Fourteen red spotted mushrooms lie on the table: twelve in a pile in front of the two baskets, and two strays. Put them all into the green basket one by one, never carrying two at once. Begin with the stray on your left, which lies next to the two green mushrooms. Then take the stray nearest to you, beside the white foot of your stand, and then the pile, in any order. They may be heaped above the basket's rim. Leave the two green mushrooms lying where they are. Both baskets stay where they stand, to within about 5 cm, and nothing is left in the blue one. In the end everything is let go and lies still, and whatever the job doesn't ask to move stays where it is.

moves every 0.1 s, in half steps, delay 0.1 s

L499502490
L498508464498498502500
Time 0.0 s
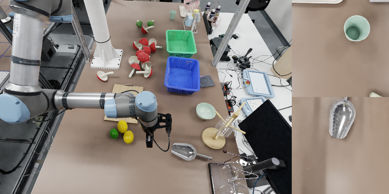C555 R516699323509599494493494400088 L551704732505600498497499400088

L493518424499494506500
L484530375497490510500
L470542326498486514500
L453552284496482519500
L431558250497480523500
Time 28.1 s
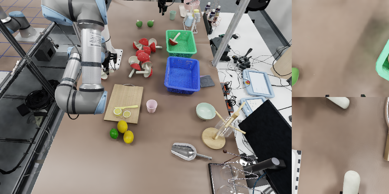C555 R431740477500600500503500400020 L546698637500600500544500410052

R513452505
R515452506
R517456508
R515462508
R513472505
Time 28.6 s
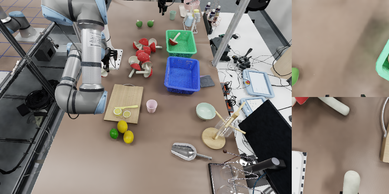C555 R432733477500600499503499400020 L546698637500600500544500410052

R508482503
R504488502
R502492500
R502494500
R500496500
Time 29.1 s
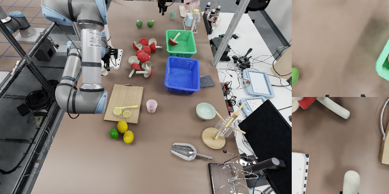C555 R433731478500600500503499400020 L546698637500600500544500410052

hold
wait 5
R505502506
R521506524502506500490
R544510553502514500490
R581512587504526498490
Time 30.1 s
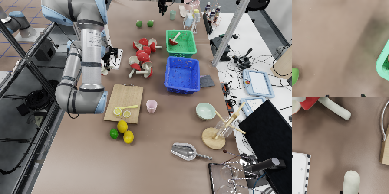C555 R435730479500600500502500400020 L546698637500600500544500410052

R619508623504536496490
R659494657506544495490
R698470684507550495490
R666468650506540495490
R694440663507544495490
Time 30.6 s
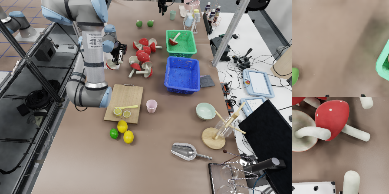C555 R452730498502600502485502401020 L546698637500600500544500410052

R719408670509546495490
R679418634507538495490
R706384645509540495490
R653408603507530495490
R678374614509534495490
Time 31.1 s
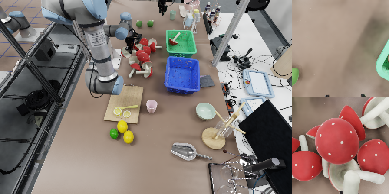C555 R481719520506600505464507407020 L546698637500600500544500410052

R693342619511536495490
R658366595509530495490
R664342594509532495490
R653336583509530495490
R639340575509528495490
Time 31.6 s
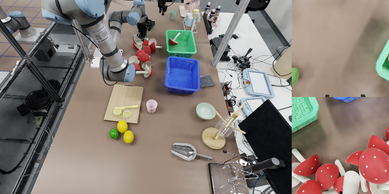C555 R506700536509599509450513414020 L546698637500600500544500410052

R613364557507522495490
R577404537506514497490
R547442521504508498490
R525468511
R513484505
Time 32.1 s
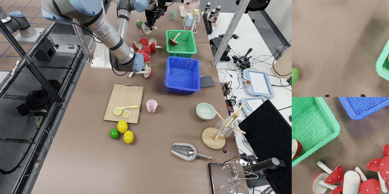C555 R521682544512599512442517420020 L546698637500600500544500410052

R508492503
R504496502
R504498502
hold
hold
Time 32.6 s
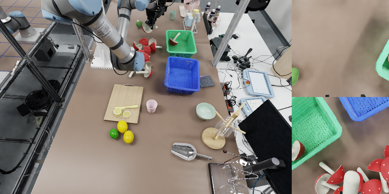C555 R522680545513598512441517421020 L546698637500600500544500410052

R506504503
R524516513500504500490
R552534530502510500490
R586554546502514498490
R620576559504520498490
R648596563506524497490
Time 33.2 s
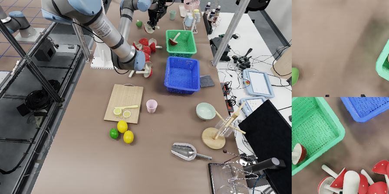C555 R528684548513598512439518423020 L546698637500600500544500410052

R672612561506528497490
R689624551507532495490
R697632536507532495490
R695632518507534495490
R687628501507532495490
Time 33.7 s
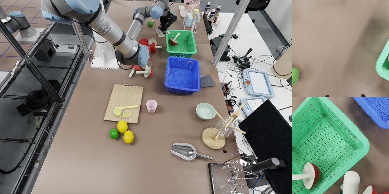C555 R553701556517598512428521434020 L546698637500600500544500410052

R672618486508530497490
R650604477508526497490
R622584472506522497490
R590562476506516497490
R556540481504510498490
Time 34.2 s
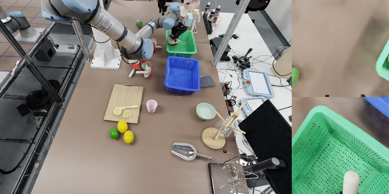C555 R578718555521597513420525446020 L546698637500600500544500410052

R531522488
R515512494
R508506497
hold
hold
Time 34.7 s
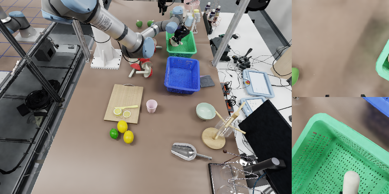C555 R583721553522597514418526449020 L546698637500600500544500410052

hold
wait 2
R500510502
R502522504
R502534504
R503542506
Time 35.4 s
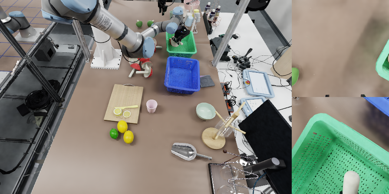C555 R584722553522597514418526449020 L546698637500600500544500410052

R499548506
R497552506
R497552506
R497554506
R496554504
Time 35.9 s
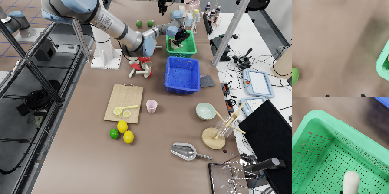C555 R585729553522596514418526449020 L546698637500600500544500410052

R496554504
R494554505
R494548505
R494544505
R494540505
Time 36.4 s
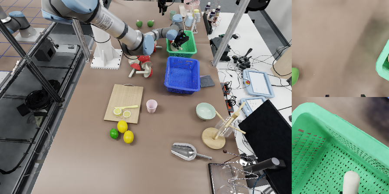C555 R585736553522596514418526449020 L546698637500600500544500410052

R494536505
R494532505
R493524505500500502533
R492516503500500502533
R492508503500500502533
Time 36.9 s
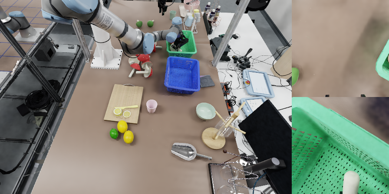C555 R585741553522596514418526449020 L546698637500600500544500410052

R492504503500500502533
R492494503500500500523
R492486503500500500508
R490474501
R491468495
